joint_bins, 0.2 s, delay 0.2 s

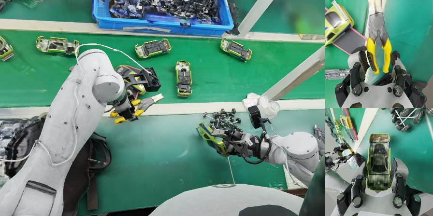R joints -113 -23 85 -125 40 28 17, 310 -201 92, 43 56 -70, -47 -52 -71, 57. L joints 53 -77 -60 -85 44 -44 -88, 426 63 79, 3 -42 -91, -96 -26 9, 54. Camera 96 186 851, 38 -26 -89, -13 -96 23

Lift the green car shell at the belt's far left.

131 102 135 135 159 148 113 36 125 123 154 132 141 141 133 29
